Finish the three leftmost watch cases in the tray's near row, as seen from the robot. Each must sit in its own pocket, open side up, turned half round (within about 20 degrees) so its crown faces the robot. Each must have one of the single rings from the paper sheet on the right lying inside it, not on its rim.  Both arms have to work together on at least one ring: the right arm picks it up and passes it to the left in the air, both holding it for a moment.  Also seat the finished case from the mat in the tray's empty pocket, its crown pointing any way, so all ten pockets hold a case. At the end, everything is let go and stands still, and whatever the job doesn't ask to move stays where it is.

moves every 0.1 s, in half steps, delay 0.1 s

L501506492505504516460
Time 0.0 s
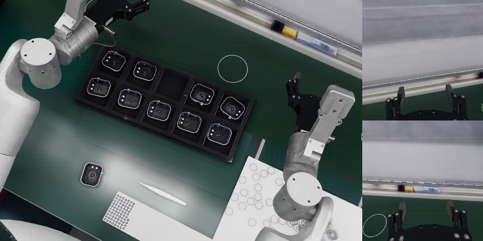C574 R568696325531529590594501467071e513689193 L475688376559522578580498440071e396689258

L504512482510508533460
L509518470522520559460
L510524461529528579469
L510522459534538588481
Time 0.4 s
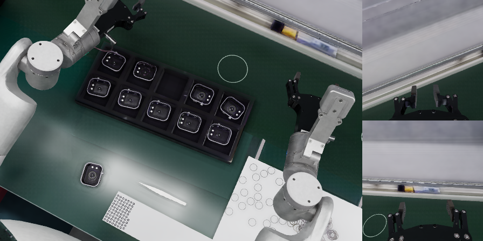C574 R568696325531529590594501467071e513689193 L475692372557533575569530434023e388686264

L512524454532544592492
L511522456532550592500
L514520456531556590500
L509522460530562586500
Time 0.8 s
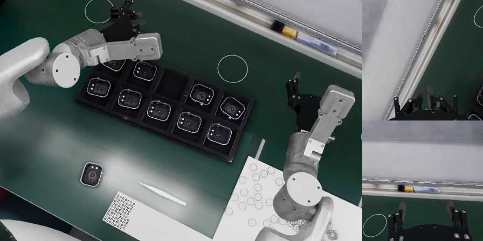C574 R568696325531529590594501467071e513689193 L477699362551555566507574433008e373672284

L510518461527566583500
L507520464525570580500
L511518463522574577500
L507522464519576572500
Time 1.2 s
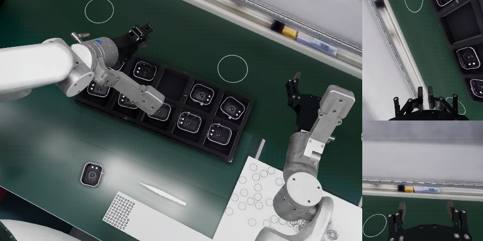C574 R568696325531529590594501467071e513689193 L479705352542573553433565464008e374654302

L513520462515580567500
L510522464514586563500
L511522463512588560500
L509524463506590556500e558450538
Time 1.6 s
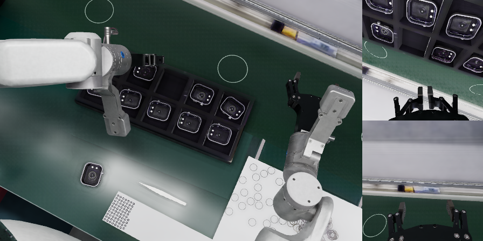C574 R568696325531529590594501467071e513689193 L480711343531587538406523523008e382645311

L512524460503594552500e564448536
L510522467502596547500
L511526463496598544500
L510528464491598537500
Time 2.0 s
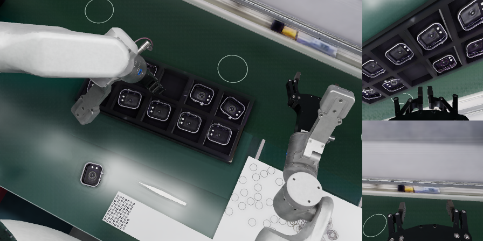C574 R568696325531529590594501467071e513689193 L482717334517596521443492582008e395637317

L507530464488596533500
L503530465486584527500e588396517
L497526474488590527500e606370511
L489524480488582527500e602382500
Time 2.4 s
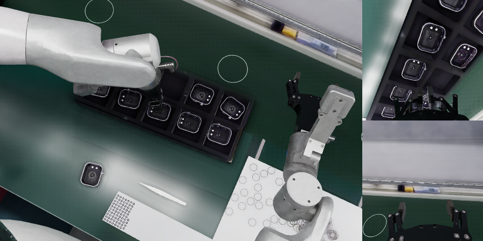C574 R568696325531529590594501467071e513689193 L486722326511599507494494600008e407629319

L479522486490574526500e593402492
L476512501496548521500e561436490
L483500514503518510500e525472496
L495500507
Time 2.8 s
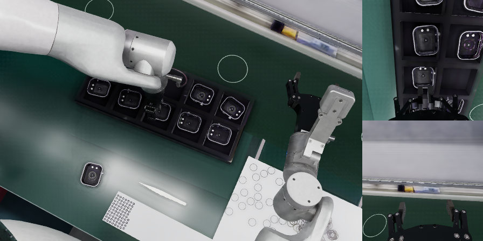C574 R568696325531529590594501467071e513689193 L484725323500600499530501595008e420616319

hold
hold
hold
L501520494
L504540489
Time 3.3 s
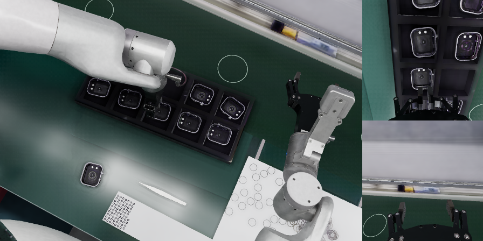C574 R568696325531529590594501467071e513689193 L484726324500600500531500595008e420616319

L503556488
L501562492
L499542496e519518495
L498520494e515504496
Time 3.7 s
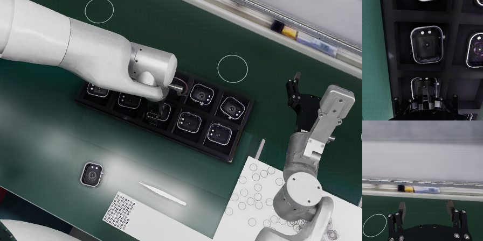C574 R568696325531529590594501467071e513689193 L485736322500600500531500595008e423622318

L500504500501500502518
L500502500500498500518
L500500497500500500512
L499500496500500500506
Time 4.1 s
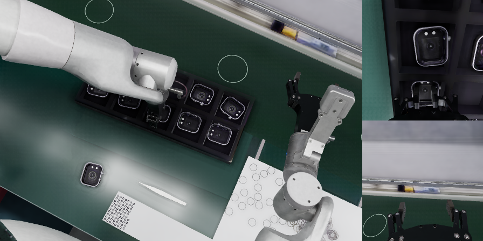C574 R568696325531529590594501467071e513689193 L485737322500600500530500595019e424622318

L499490493500500500506
L498480491500500500506
L503470498500490500506
L503466500500478500506
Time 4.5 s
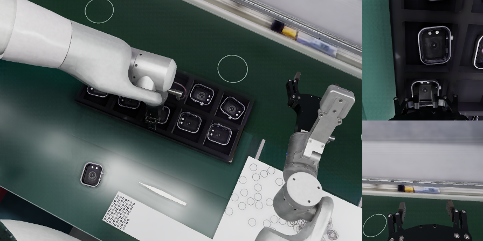C574 R568696325531529590594501467071e513689193 L484735320499600500529500596019e423622318

L503474500502454499506
L503486498500434500506e477526503
L503498490496414498506e490518500
L504498505502398499506
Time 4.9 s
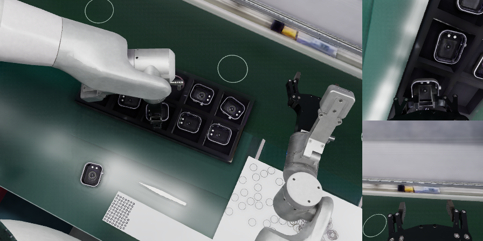C574 R568696325531529590594501467071e513689193 L484731320500600499493501600019e419624319

L495500504501380502506
L490500503499368506506
L484500502498360507506
L482500499496364508506
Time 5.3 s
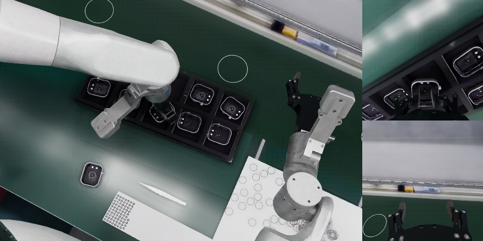C574 R568696325531529590594501467071e513689193 L486731320503600501429501571020e417626319

L488500494497382505506
L499500496500396500506
L502502496499400498506
L502502496499400498506
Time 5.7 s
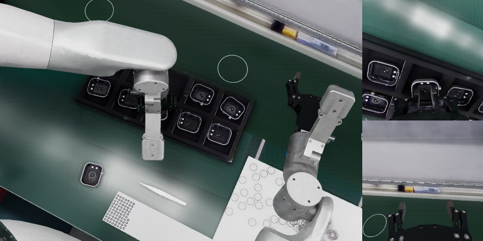C574 R568696325531529590594501467071e513689193 L484730321500600500401500488020e414630319

L500500497499398498506
L502500496499400498506e491526495
L502502496499416498506e495526494
L503500498500432500506
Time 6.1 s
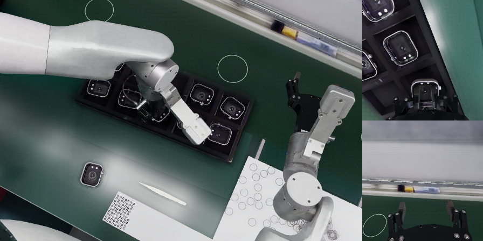C574 R568696325531529590594501467071e513689193 L484731320500600500436500423020e411636318

L502500496500456500506
L502502496499474498506
L503502498499488498506
L503500498500498500506
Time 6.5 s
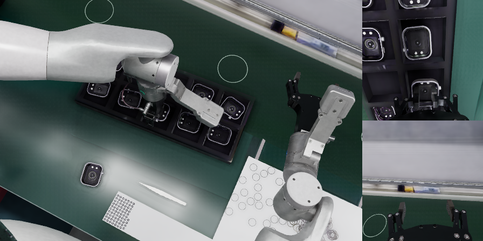C574 R568696325531529590594501467071e513689193 L484731320500600500461500408020e410641317

L503500500500500500506
L501500502500500500506
L501500502500500500506
L501500502500500500506
L501500502500500500506
R500506490491496489460 L501510502500498500506
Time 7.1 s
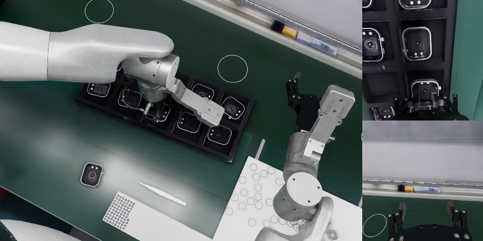C574 R568696325531529590594501467071e514689192 L485731320500600500462500408020e410641316

R498512481481490476460 L503520500500498500506
R495522468464480457465 L502528499500498500506
R496528460451472444484 L502532499500498500506
R497528454445462437494 L499524498499498498506
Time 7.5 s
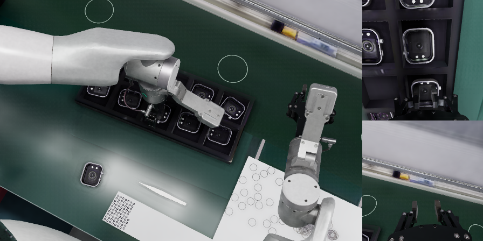C574 R567700320530540587594474479028e523685187 L485735320500600500463500407020e411643316

R497526451445454434500 L500514497499500498506
R501526450445448434500 L500506500500500500496
R506528449445446437500
R509522450447442440500 L500486500
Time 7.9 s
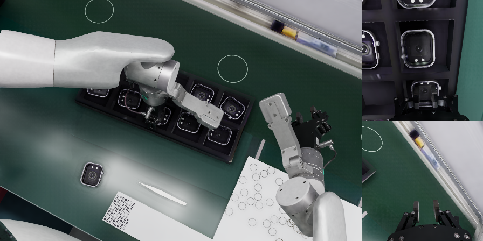C574 R564707310524561575571436529025e548670180 L485737320500600500463500407018e411645315

R506520452448438444500 L498470501
R508520453449434449500 L492464506
R508518455453430453500 L487468510500496500500e484468512
R511520456456428458500 L466480519500492500492e469474509
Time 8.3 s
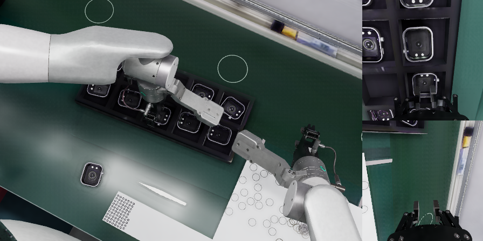C574 R563714299518579558518439577025e564652181 L484732320500600499464499407017e409642316

R507522454455426462500 L449490533503490500492
R507524454457424468500 L436500535501486502500
R503522459460420473500 L433500535500486500500
R505524455461418477500 L446502528500488500500
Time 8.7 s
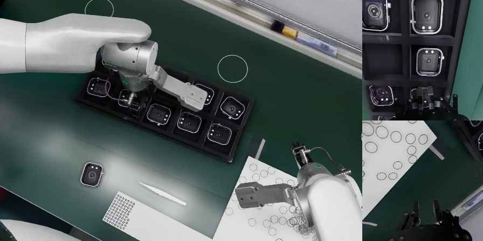C574 R563720288512592538455471584025e568645185 L474730326500600500471500404008e401639317

R502526458461416483500 L462502520500492500500
R502528460463416489500 L484500505
R498530466467416493500 L496500501
R498528471473428498500
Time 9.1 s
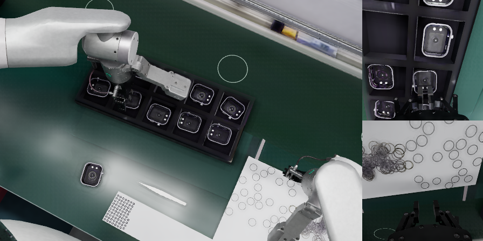C574 R563727278505599515410498543025e569644191 L467730330500600500476500403008e395638317

R496524475477438503500e514466543
R495520481484456502500e522440544 Le501486504
R514504492492470499500 Le501484504
R514496502497486500500 L498498504
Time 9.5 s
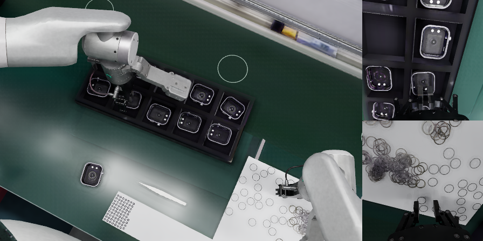C574 R561733272500600501400500503025e571639198 L467730329500600500476500403008e395637317

R507496502
hold
hold
hold
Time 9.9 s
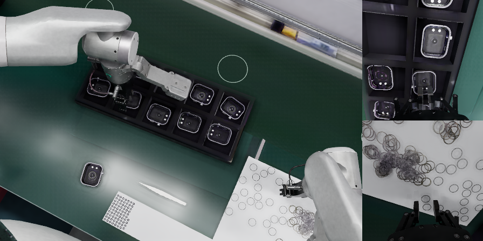C574 R562733272500600500400500500025e572637200 L467730330500600500476500403008e395637317

hold
hold
hold
R500510503 L500512500
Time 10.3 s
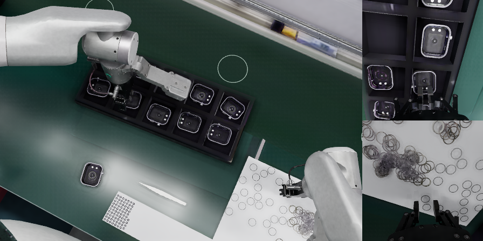C574 R562733272500600500400500500025e572637200 L467730330500600500476500403008e395637317

R499520506 L500522500
R501530504 L499532498
R498536501e500492523 L500536500
R499528498e503484523 L499526498
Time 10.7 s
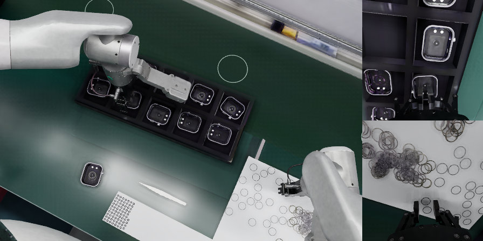C574 R562737273499600500400499500025e572638202 L467734330500600500475500403008e396639317

R507510505 L498516497
R505506506 L498508497500500500518
R501506502 L499504496500500500518
R500506500500500497487e503484513 L499500496500500500512e501488504
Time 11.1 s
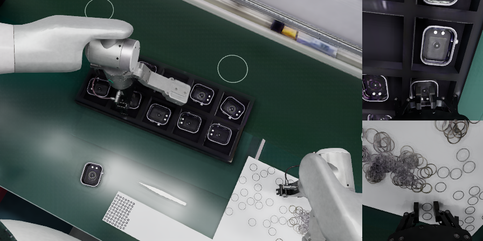C574 R562740273499600500400499500025e572636205 L467737329500600500475500403016e396640317

R500506500500500497487e504478515 L498500494500500500506e501486504
R500504500499498498491 L496490495500502500506
R502504499 L498480494500500500506
R502498499 L499472498500510500506
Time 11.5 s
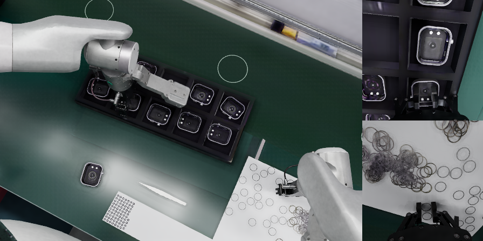C574 R562740273500600500400500500016e573633207 L467736328500600500475500403019e396638317

R502492499 L502466499500522500506
R502478499502500499506e506470501 L498474504502550499506
R504466499e507462499 L498486504500572500506
R511456504 L494494505502590503506
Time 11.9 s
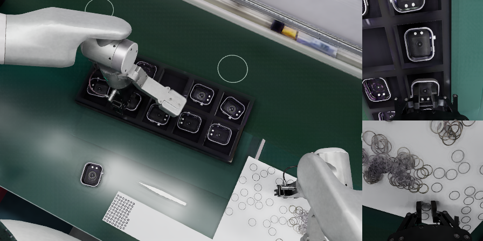C574 R561738273499600499400499500016e573631207 L467731327501600499449500414019e397630319

R507456505 L499496506503604500506
R504476502 L495498504501608502506
R505490503 L497498505501608502506
Re502478512 L498498504501608502506
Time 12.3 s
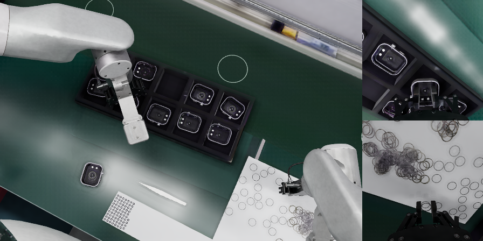C574 R562732273500600500400500500016e574626206 L467731327501600499403501476019e400622320

Re501474514 L498498504501608502506
R503494508 L498498504501608502506
R499496506 L498500504500606500506e506500501
L500500503500606500506e500508500
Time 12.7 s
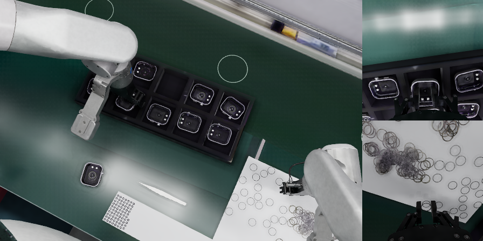C574 R562731273500600500400500500016e574623207 L466730328500600500418500557019e404618321

L502500499500606500506
Re500476516 L500500497500606500506
Re498474517 L501500494498612501506
R502494506 L496500495500606503506e534456498
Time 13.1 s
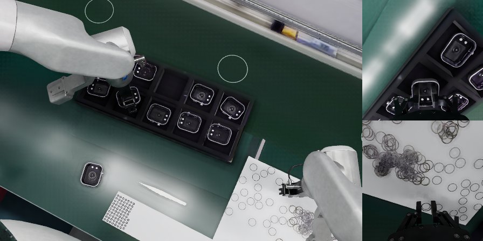C574 R562732273500600500400500500016e574622208 L467731329501600500476500597019e405618321

L490498497501602504506e536450497
L489496499499574506506e523468497
L491498502501542504506
Re500482513 L498500501500516500506
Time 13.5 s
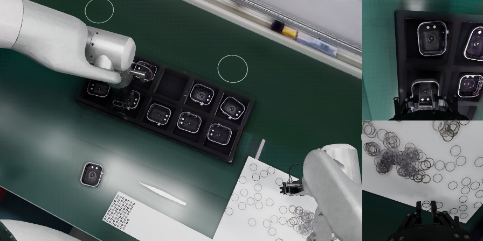C574 R562731273501600500400501500016e574621209 L466731328500600500532500595019e409612320

Re499484511 L502500499500502500506
R504498502 L503500500500500500506
L502500499500500500506
L503500500500500500506
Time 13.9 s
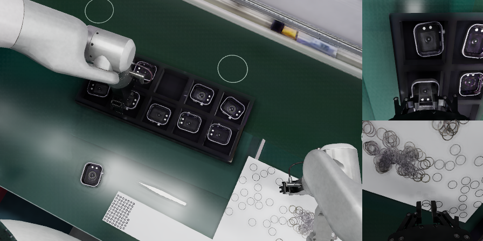C574 R562731273500600500400500500016e574619210 L466731328500600500535500594020e410611320

L501500502500500500506
L501500502500500500506
L500500500500500500506
L500500500500500500506
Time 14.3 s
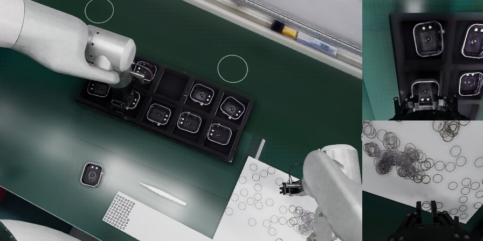C574 R562731273501600500400501500016e574619210 L466731328500600500535500594020e410611320

L502500499500500500506
L500510500500500500506
L500520500500498500506
L500530500500498500506
L500534500500500500506e490542503
